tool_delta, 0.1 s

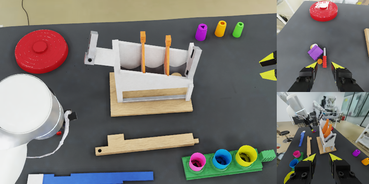R 307 612 436, -79 60 13, 16 0 99, 31. L -230 789 368, -10 94 33, 96 0 29, 37. Camera 842, 0 85 52, 100 0 0

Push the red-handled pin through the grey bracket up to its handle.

R495500498499499500499 L500500500500500500499
